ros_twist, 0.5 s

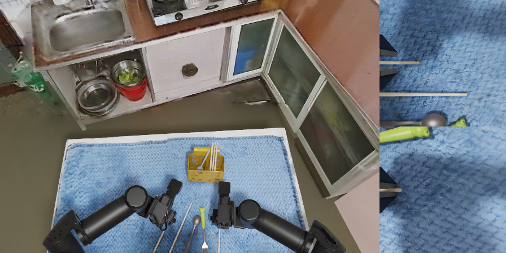R 336 -96 15, 0 0 -100, -6 -100 0, 4. L 332 123 66, 4 -2 -100, -39 -92 0, 17. Camera 67 10 1285, 50 2 -87, 3 -100 -1

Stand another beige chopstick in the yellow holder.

right_twist: {linear: {x: 0.022, y: 0.003, z: 0.080}, angular: {x: 0.04, y: -0.13, z: 0.05}}
right_gripper: {position: 0.000}
left_twist: {linear: {x: 0.000, y: 0.000, z: 0.000}, angular: {x: 0.00, y: 0.00, z: 0.00}}
left_gripper: {position: 0.018}
